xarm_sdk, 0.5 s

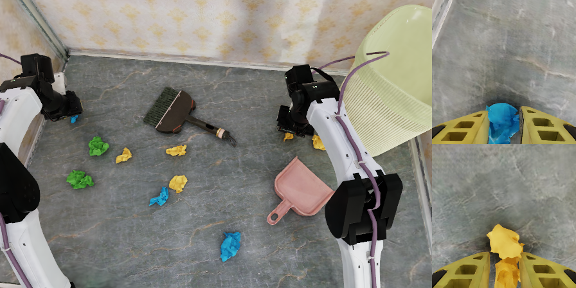R 516 -185 13, 15 -3 -99, -19 -98 0, 19. L 518 474 15, 30 15 -94, 44 -90 0, 20. Camera 142 -1 757, 39 4 -92, 9 -100 0
right.set_servo_cartesian([516.4, -185.1, 12.7, -180.0, -8.6, -10.9])
right.set_gripper_position(170)
left.set_servo_cartesian([517.7, 474.0, 15.3, -179.8, -19.8, 25.7])
left.set_gripper_position(187)

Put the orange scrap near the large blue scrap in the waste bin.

right.set_servo_cartesian([514.6, -188.1, 2.0, -180.5, -7.7, -10.8])
right.set_gripper_position(0)
left.set_servo_cartesian([505.5, 406.0, 87.4, -180.8, -23.5, 22.5])
left.set_gripper_position(0)
